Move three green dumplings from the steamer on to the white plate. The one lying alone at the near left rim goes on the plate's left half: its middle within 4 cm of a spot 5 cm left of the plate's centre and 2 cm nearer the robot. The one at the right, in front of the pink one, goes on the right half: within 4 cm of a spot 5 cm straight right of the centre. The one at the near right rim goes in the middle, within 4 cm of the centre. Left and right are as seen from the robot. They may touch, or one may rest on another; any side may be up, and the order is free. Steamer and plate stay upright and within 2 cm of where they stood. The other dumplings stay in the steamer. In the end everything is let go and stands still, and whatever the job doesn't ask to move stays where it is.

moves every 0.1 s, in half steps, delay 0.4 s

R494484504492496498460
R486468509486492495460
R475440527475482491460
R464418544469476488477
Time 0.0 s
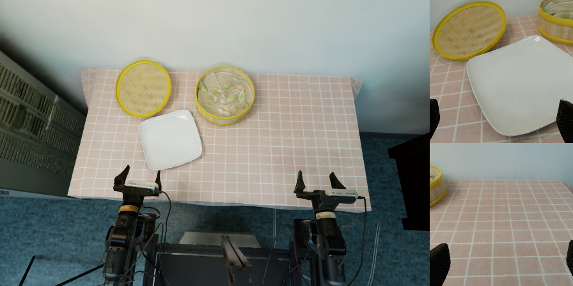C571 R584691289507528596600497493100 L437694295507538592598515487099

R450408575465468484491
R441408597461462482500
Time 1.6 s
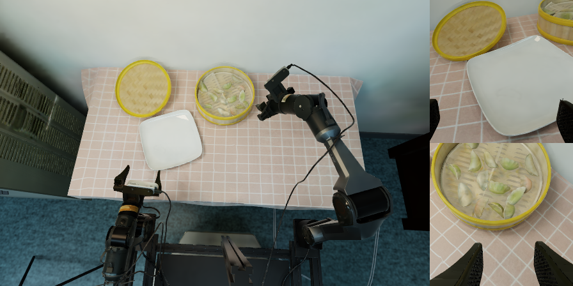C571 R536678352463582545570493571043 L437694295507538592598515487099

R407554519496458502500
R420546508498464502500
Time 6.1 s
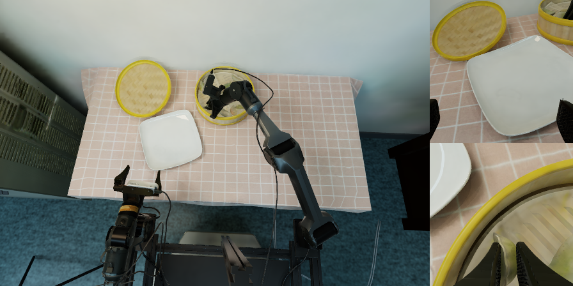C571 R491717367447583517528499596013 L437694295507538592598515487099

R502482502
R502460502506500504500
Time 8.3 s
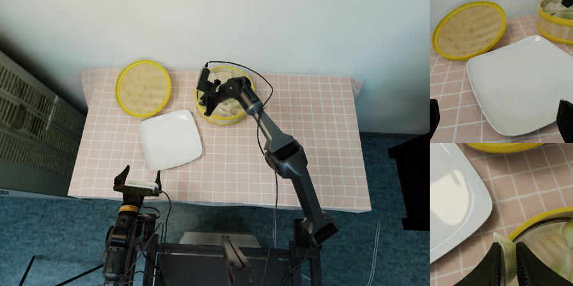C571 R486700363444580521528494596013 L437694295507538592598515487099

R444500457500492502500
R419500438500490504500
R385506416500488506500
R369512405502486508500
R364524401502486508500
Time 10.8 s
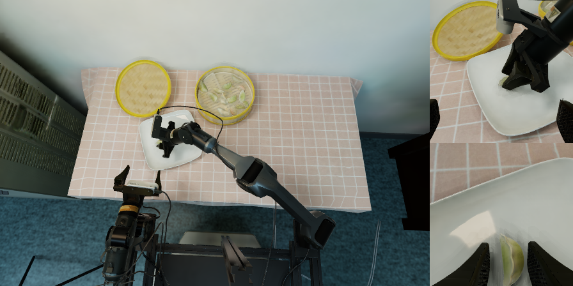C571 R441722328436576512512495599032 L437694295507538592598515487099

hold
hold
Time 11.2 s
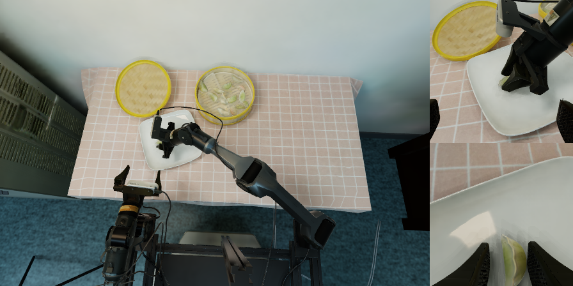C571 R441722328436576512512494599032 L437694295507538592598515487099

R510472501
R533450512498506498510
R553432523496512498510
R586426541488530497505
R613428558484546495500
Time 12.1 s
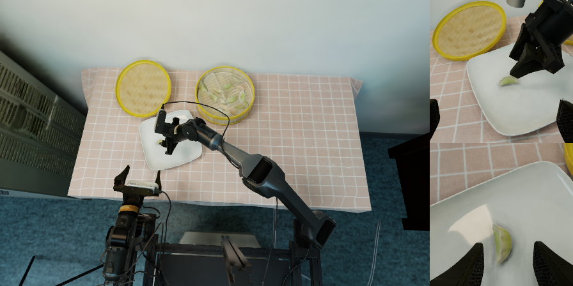C571 R451711332438577515523499597042 L437694295507538592598515487099

R646470576480562493500
R650478572477562491500
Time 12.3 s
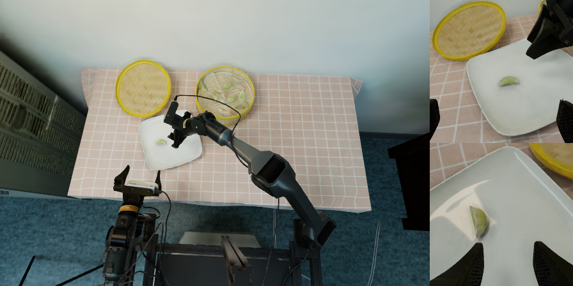C571 R462706337443579521539504592042 L437694295507538592598515487099

R652484570477562491500
R654488568475562491500
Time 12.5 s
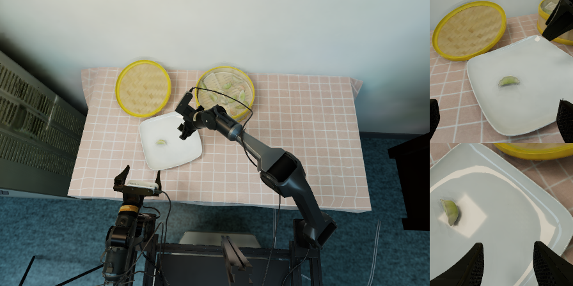C571 R470703343446580526551507586042 L437694295507538592598515487099

R650492566475562491500
R646492566478560493500
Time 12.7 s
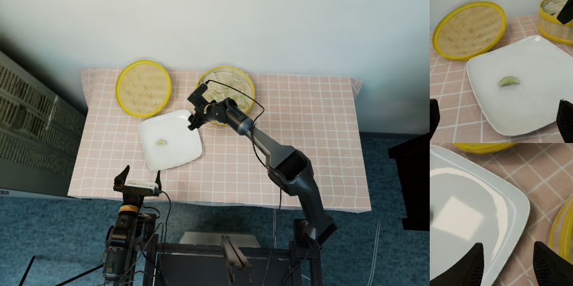C571 R484700351454583531568511572042 L437694295507538592598515487099

R631496559482554493500
R621508551482550493500
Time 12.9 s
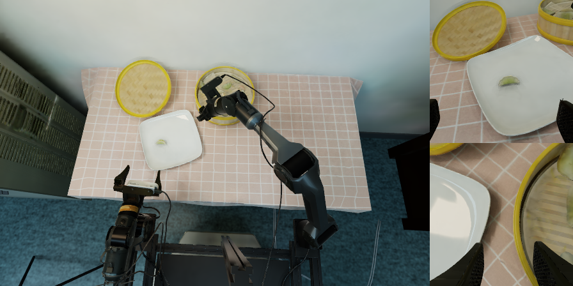C571 R496700357461586533580514558042 L437694295507538592598515487099

R600512541486538493500
R586512533488526493500
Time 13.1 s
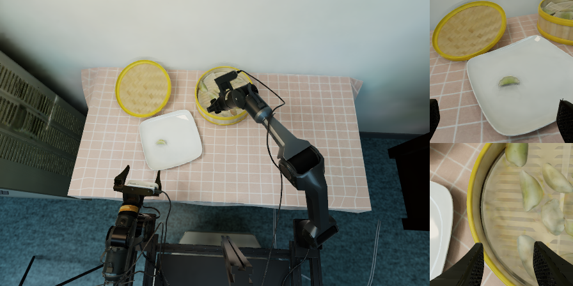C571 R504698361466588534587515547042 L437694295507538592598515487099

R565510524492516494500
R551510519494508496500
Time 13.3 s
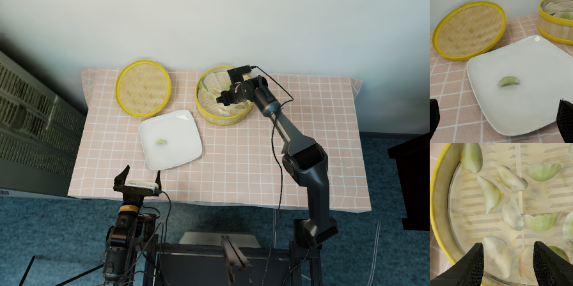C571 R514698366472590535593516533042 L437694295507538592598515487099

R535506510498504496500
R520504503
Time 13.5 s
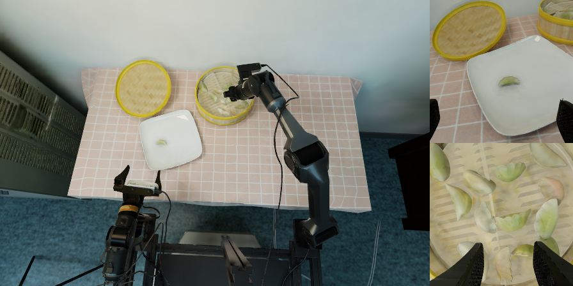C571 R523699371477591534596516521042 L437694295507538592598515487099

R512502499
R510502499
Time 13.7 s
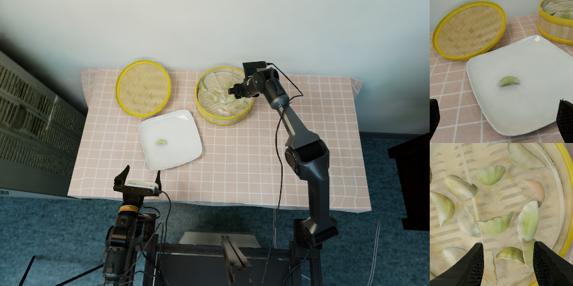C571 R526699372479592533597516519042 L437694295507538592598515487099

R510502497
R510502497
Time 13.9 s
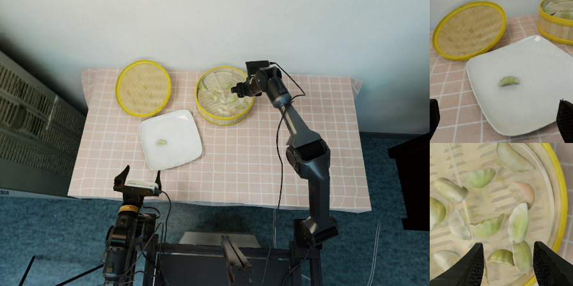C571 R528700373479592533597516518042 L437694295507538592598515487099

R510502497
R510502499
R508502500
R506502498
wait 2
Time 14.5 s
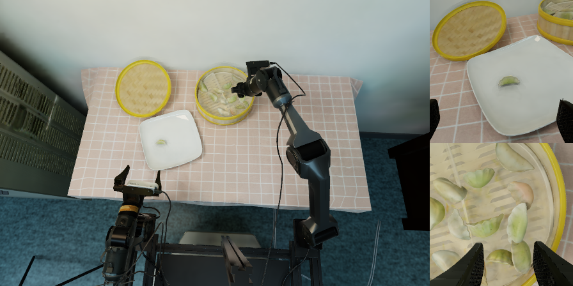C571 R529700373480592533597515518042 L437694295507538592598515487099

hold
hold
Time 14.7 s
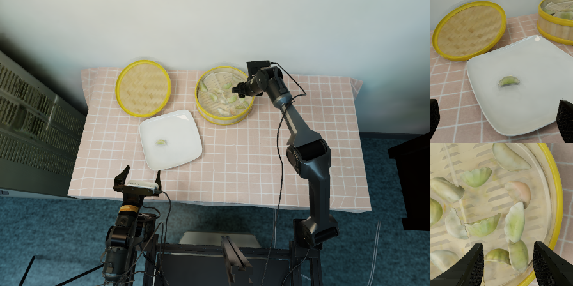C571 R530700373480592533597515518042 L437694295507538592598515487099

hold
hold
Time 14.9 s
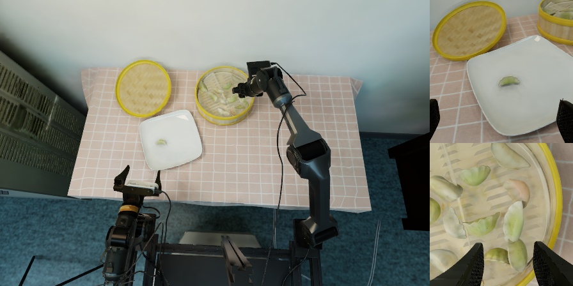C571 R530700373480592533597515517042 L437694295507538592598515487099

hold
R497512510498504498495
R493526518498508494495
R489546527497512490492
R485564527497516488495
R483568519496512492500
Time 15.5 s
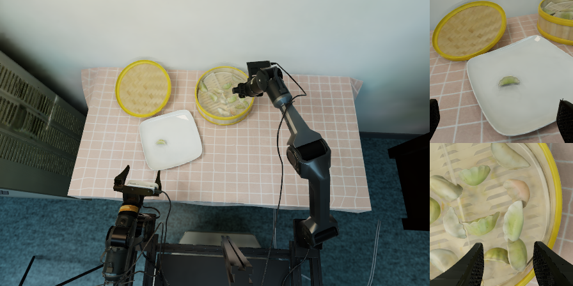C571 R530700373481593533597514518040 L437694295507538592598515487099

R483564511496508494500
R486550507496504498500
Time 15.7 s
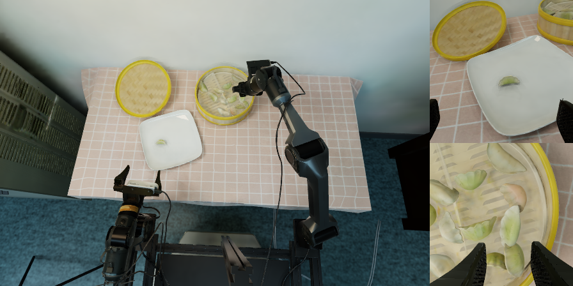C571 R531703376484593533598511515035 L437694295507538592598515487099

R488540505
R490528505
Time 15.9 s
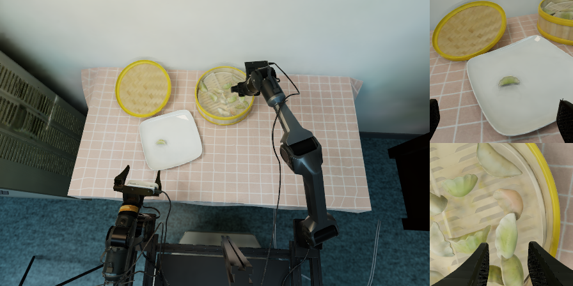C571 R529708377489594533599508511033 L437694295507538592598515487099

R490520507
R490516505
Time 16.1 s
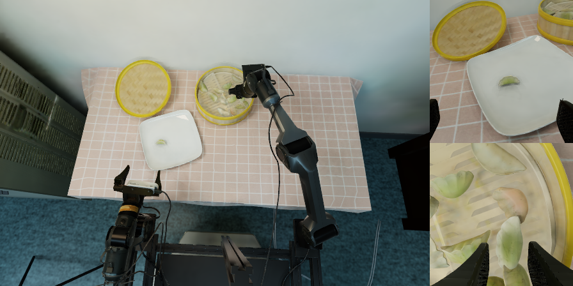C571 R529713378490595531599507510033 L437694295507538592598515487099

R492516502
R492514502
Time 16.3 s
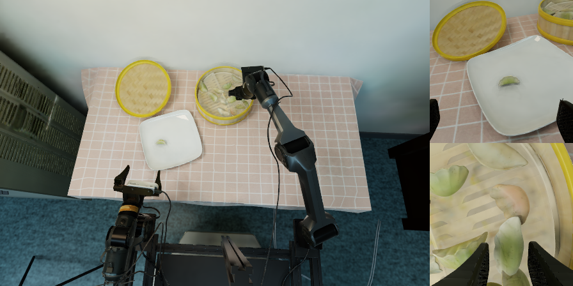C571 R529715378491595531599506510033 L437694295507538592598515487099

R492514502
R492512502500502500495
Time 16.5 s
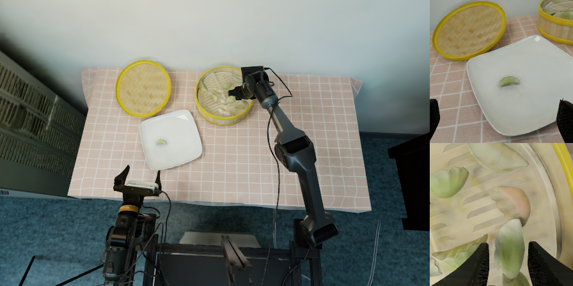C571 R529715378490595531599507510033 L437694295507538592598515487099

R492512502500502500495
R492508502500502500492
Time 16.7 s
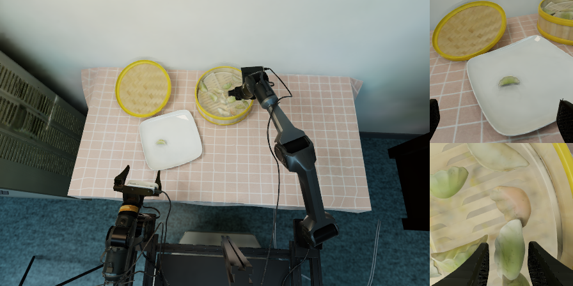C571 R529716378490595531599507510033 L437694295507538592598515487099

R492500502502500502492
R494496502502500502492
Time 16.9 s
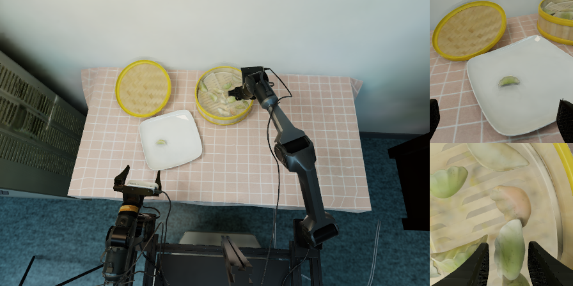C571 R529716378491595531599507510031 L437694295507538592598515487099

R498496502500500500492
R500498500500500500492
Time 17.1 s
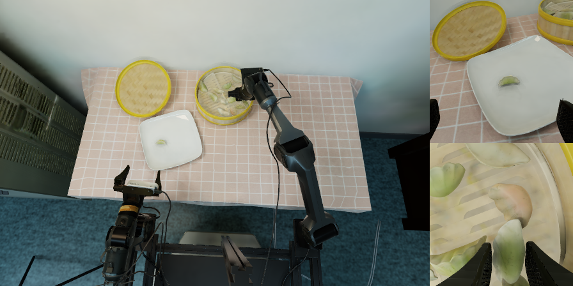C571 R529718378491595530599506509026 L437694295507538592598515487099

R500498498500500500492
R502500496498500500495
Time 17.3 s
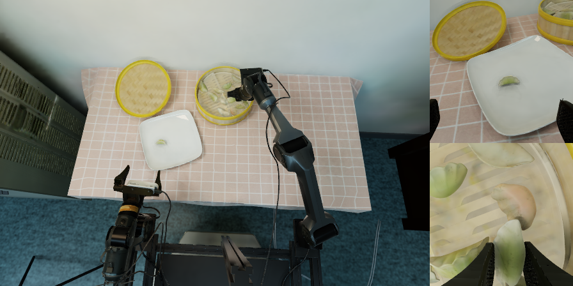C571 R528718378491595531599506510023 L437694295507538592598515487099

R502500496498500500495
R500488500500500500506
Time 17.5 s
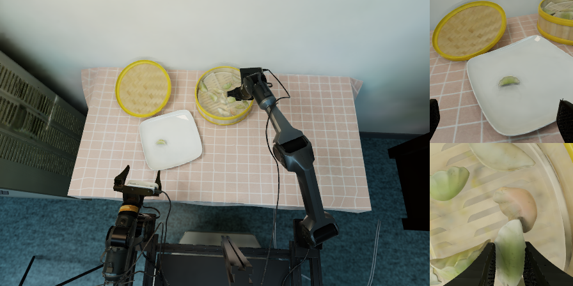C571 R528717379490594532599507510022 L437694295507538592598515487099

R498480504502500502500
R496460508506500504500
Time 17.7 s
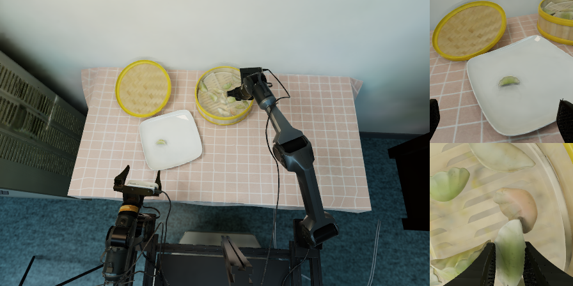C571 R528718379491595531599507510022 L437694295507538592598515487099

R494446508510500505500
R488426499512500505500
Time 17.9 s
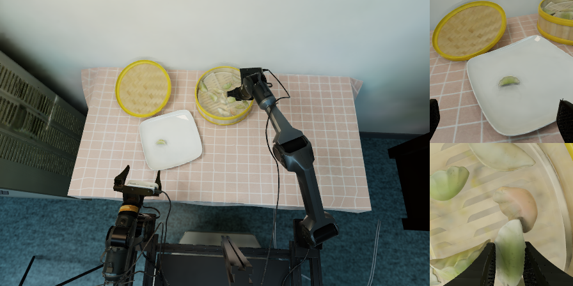C571 R528718378491595531599507510022 L437694295507538592598515487099

R481410491512500505500
R473424479510500505500
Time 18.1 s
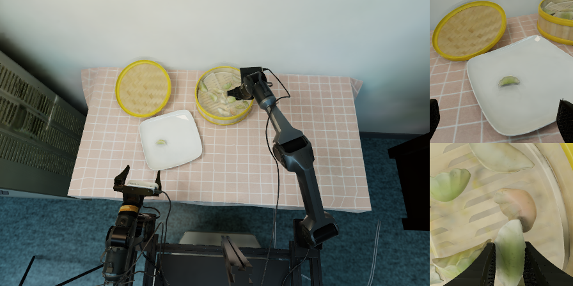C571 R528716379490594532599507510022 L437694295507538592598515487099

R470446470508500504500
R481474477
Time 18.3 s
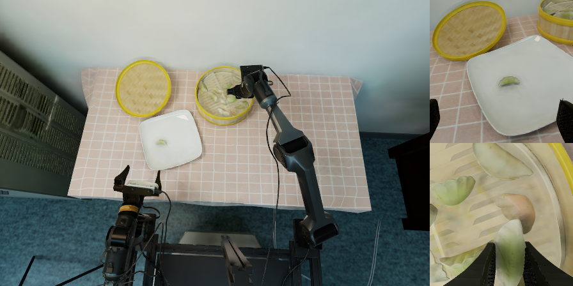C571 R527712379490593534599508510022 L437694295507538592598515487099

R490490493
R498496502
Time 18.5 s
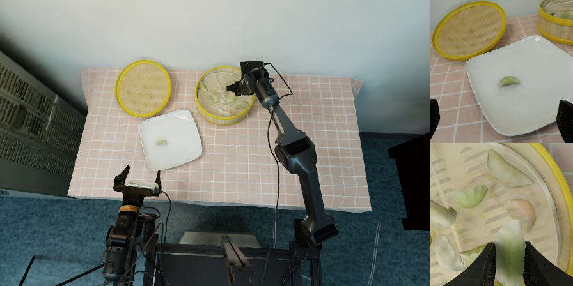C571 R525703378487591538599510510022 L437694295507538592598515487099

R502498506
R504496506
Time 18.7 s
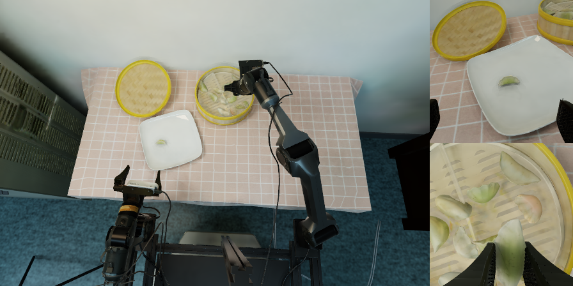C571 R522700375487591539599510510022 L437694295507538592598515487099

R504496506
R504496504
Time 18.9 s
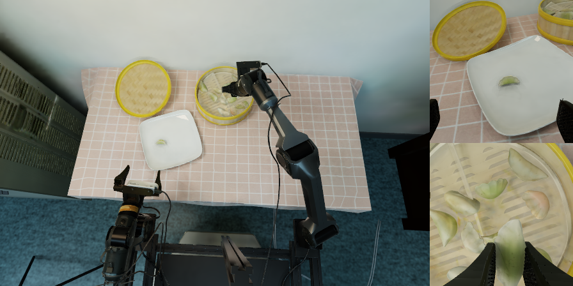C571 R521700375487591539599510511022 L437694295507538592598515487099

R504498504
R502498502
hold
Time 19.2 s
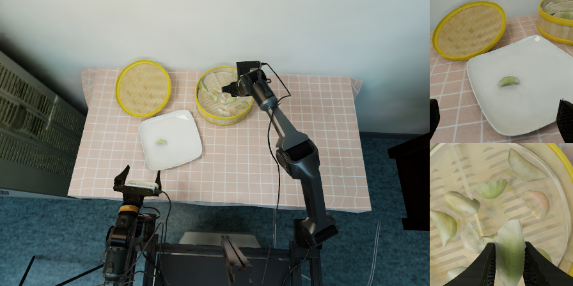C571 R521700375487591539599510511022 L437694295507538592598515487099

hold
hold
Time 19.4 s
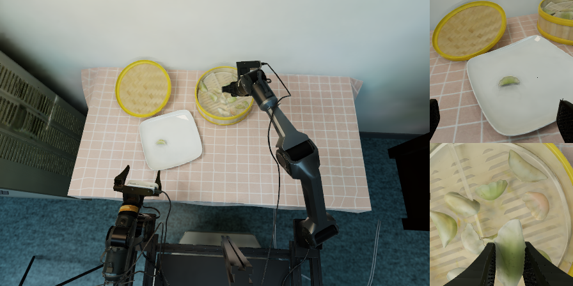C571 R521700375487591540599510511022 L437694295507538592598515487099

R489498491498498500500
R477496481
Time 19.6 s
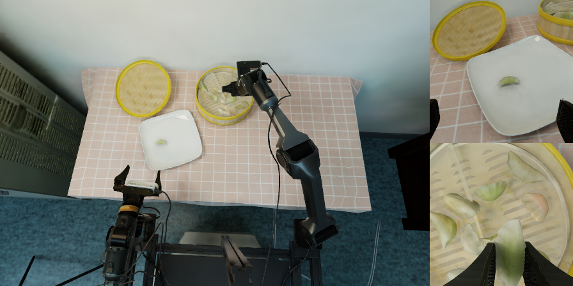C571 R522700375487591540599510511022 L437694295507538592598515487099

R454494462498494498500
R433494448496492498500
R404494427494488496500
R389496412494486496500
R382504400492486496500
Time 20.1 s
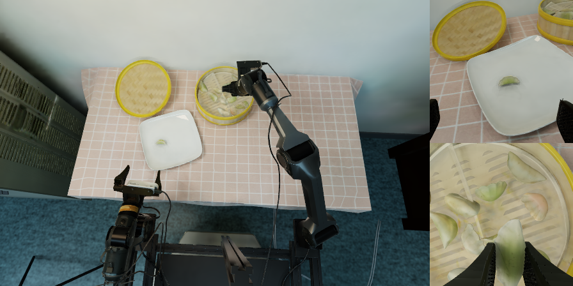C571 R520699374487591540599510511022 L437694295507538592598515487099

R378506397494486496500
R380518396494486496506
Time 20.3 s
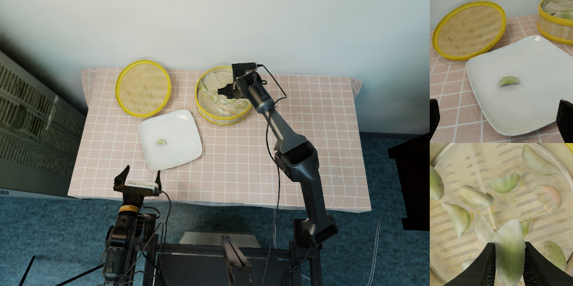C571 R513698370486591540599510514022 L437694295507538592598515487099

R382526398496486496500
R389542406494486498500
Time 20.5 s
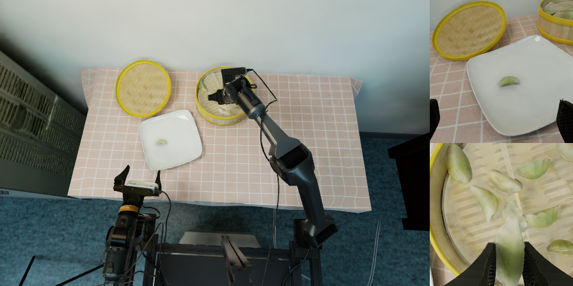C571 R503698362484591538598509518019 L437694295507538592598515487099

R397556412494488496500
R412566427494490496500
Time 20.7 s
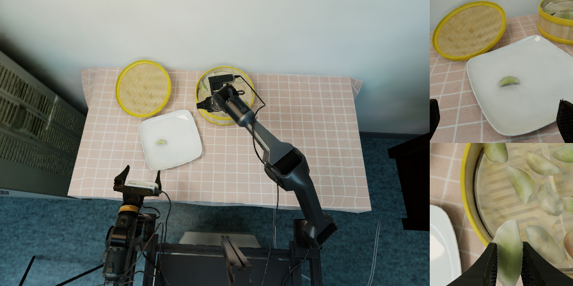C571 R493698354483591537597509522019 L437694295507538592598515487099

R422570438494490494500
R439570453496494494500
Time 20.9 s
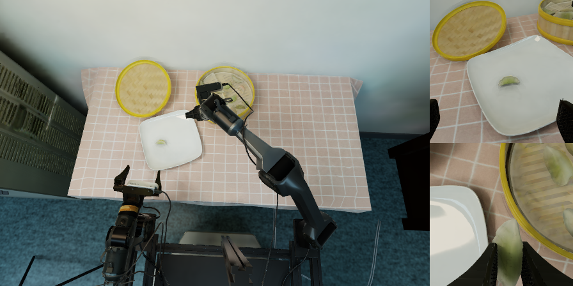C571 R483700346482592535596509526019 L437694295507538592598515487099

R454570462496496494500
R473566473496500494500
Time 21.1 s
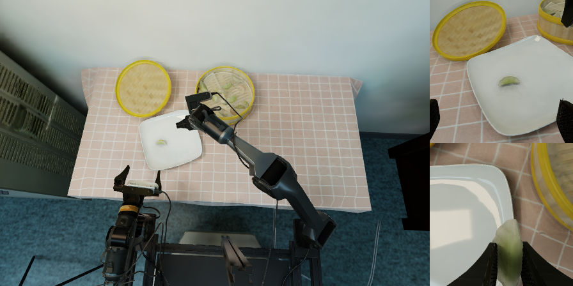C571 R475705339482593533595509529019 L437694295507538592598515487099

R479560481
R485546489
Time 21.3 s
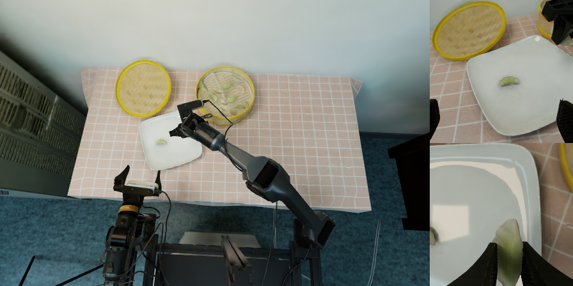C571 R470710335481593532595508531019 L437694295507538592598515487099

R490536493
R494528492498498498517
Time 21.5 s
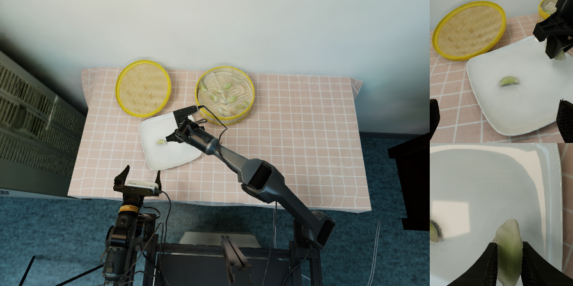C571 R468716332483594530595507531019 L437694295507538592598515487099

R496522492498498496517
R498518492498498496509
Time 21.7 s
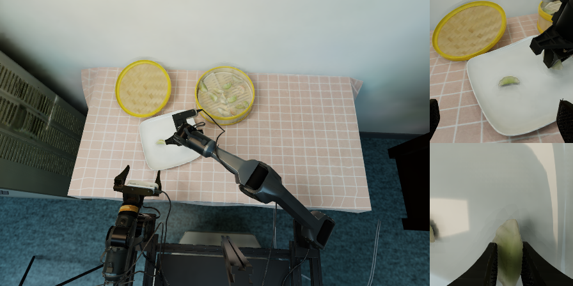C571 R466719332483594530595507531019 L437694295507538592598515487099

R498512492
R498508492
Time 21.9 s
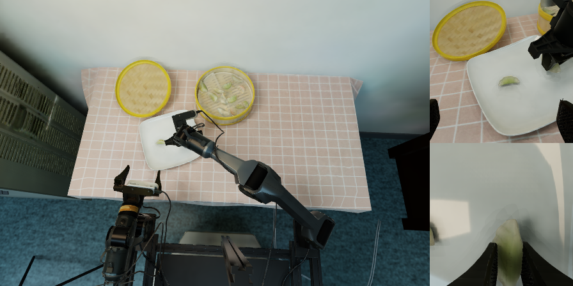C571 R466720332483594531595507530026 L437694295507538592598515487099

R498508492
R498508492
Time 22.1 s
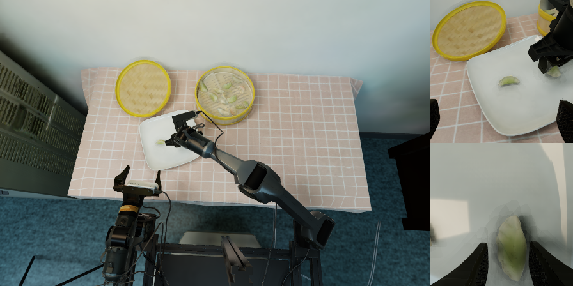C571 R466721332483594530595507530035 L437694295507538592598515487099

R500508494
R500504496
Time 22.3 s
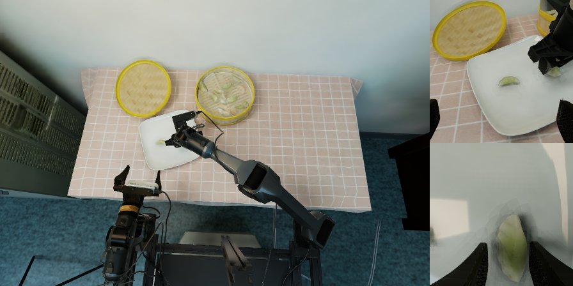C571 R466721332483594530595507531035 L437694295507538592598515487099

hold
hold
hold
